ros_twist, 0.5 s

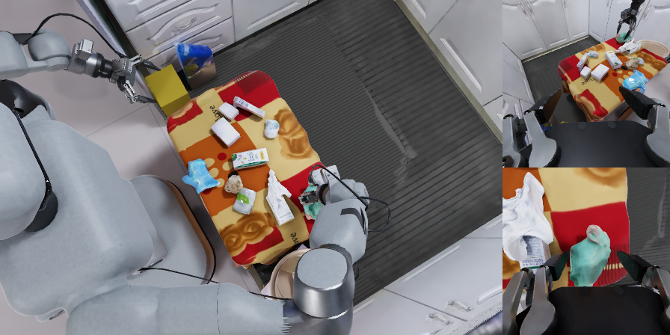R 529 -181 567, 3 18 -98, 99 -14 0, 87. L 252 330 728, 65 -43 -62, -55 -83 0, 100. Camera 269 -211 1700, 10 18 -98, 87 -50 0

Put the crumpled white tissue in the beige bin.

right_twist: {linear: {x: -0.069, y: 0.062, z: 0.115}, angular: {x: 0.01, y: 0.02, z: -0.15}}
right_gripper: {position: 0.072}
left_twist: {linear: {x: 0.000, y: 0.000, z: 0.000}, angular: {x: 0.00, y: 0.00, z: 0.00}}
left_gripper: {position: 0.100}
